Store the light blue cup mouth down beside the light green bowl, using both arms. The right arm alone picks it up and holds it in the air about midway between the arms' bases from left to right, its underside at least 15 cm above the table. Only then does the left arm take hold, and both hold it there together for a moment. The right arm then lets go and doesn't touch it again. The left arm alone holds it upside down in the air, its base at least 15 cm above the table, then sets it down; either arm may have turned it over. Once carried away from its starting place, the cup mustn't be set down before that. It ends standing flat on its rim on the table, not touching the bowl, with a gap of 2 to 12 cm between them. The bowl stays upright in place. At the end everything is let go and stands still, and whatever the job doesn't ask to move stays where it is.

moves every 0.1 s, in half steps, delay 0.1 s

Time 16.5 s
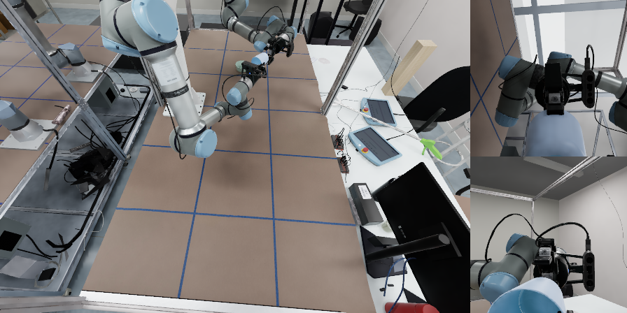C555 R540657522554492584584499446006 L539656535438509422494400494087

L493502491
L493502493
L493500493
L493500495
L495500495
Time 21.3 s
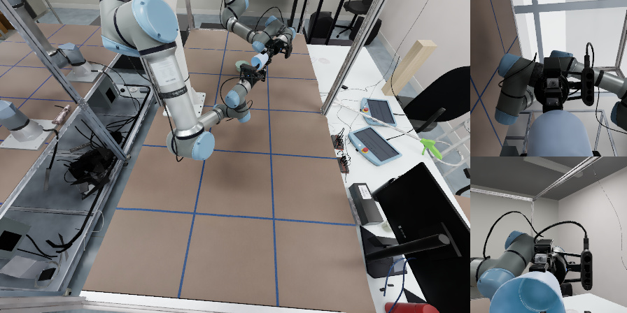C555 R537658517554492584584499446039 L536657532438509422494400493064

R481494476
R482490480
R484488482
R484480482
R484474482
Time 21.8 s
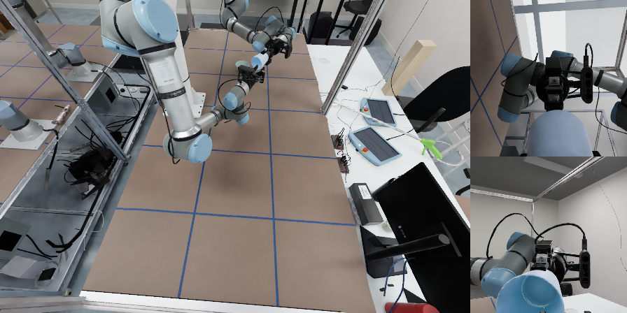C555 R535657514554491584584499446039 L536657532438509422494400493064

R484468482
R486462482
R488462483
R488462483
R491470489
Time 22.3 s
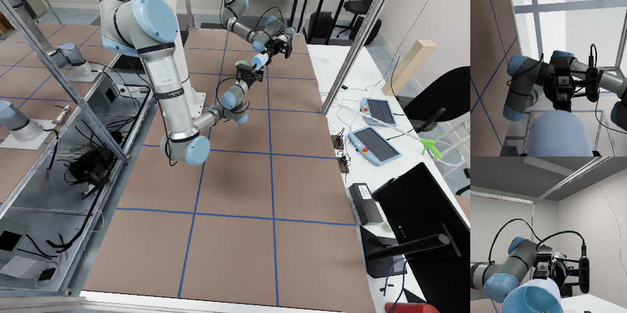C555 R533653511554492584584499446039 L536657532438509422494400493064

R493478493
R495486495
R496492496
R498494498
R498496498
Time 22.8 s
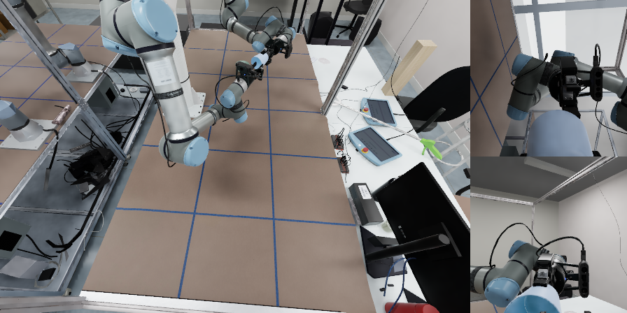C555 R532651510554491584584499446039 L536657532438509422494400493064

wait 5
L496504502
L485512512506504501490
L467528524514508500490
L445548543526514501490
L420568560538518500490
